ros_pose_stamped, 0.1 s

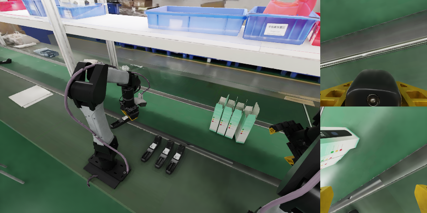R 309 -317 177, 42 26 -87, -58 -65 -48, 87. L 252 351 73, 2 7 -100, -29 -95 -7, 35. Camera -233 -110 636, 69 39 -61, 49 -87 0
right_pose: {position: {x: 0.3089, y: -0.3169, z: 0.1765}, orientation: {x: -0.897, y: 0.360, z: -0.152, w: 0.207}}
right_gripper: {position: 0.0865}
left_pose: {position: {x: 0.2524, y: 0.3514, z: 0.0733}, orientation: {x: -0.989, y: 0.147, z: -0.004, w: 0.036}}
left_gripper: {position: 0.0353}

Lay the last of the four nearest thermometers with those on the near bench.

right_pose: {position: {x: 0.3184, y: -0.3153, z: 0.1732}, orientation: {x: -0.879, y: 0.395, z: -0.121, w: 0.238}}
right_gripper: {position: 0.0861}
left_pose: {position: {x: 0.2264, y: 0.3161, z: 0.0611}, orientation: {x: -0.997, y: 0.079, z: 0.021, w: 0.016}}
left_gripper: {position: 0.0247}
